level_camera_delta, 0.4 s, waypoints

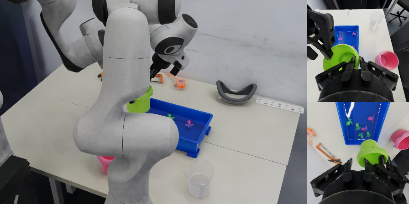R -22 894 1332, -45 87 20, -41 0 -91, 40. L -84 919 1243, 45 87 -21, -41 -1 -91, 13. Camera 1130, 0 60 80, 100 0 0

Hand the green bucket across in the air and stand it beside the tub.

R545438478499500500501 L492499508500500500487
